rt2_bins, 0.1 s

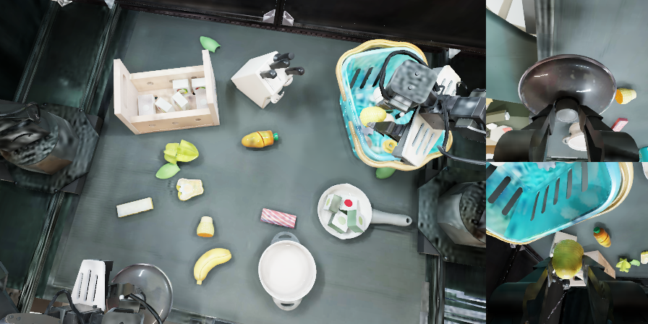R 121 -203 203, 31 50 -81, -94 31 -17, 30. L -265 168 134, 4 -41 -91, 99 11 0, 26. Camera -128 -4 720, 24 4 -97, 17 -99 0

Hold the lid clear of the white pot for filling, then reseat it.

0 108 136 123 122 131 145 255 128 128 128 127 128 128 255
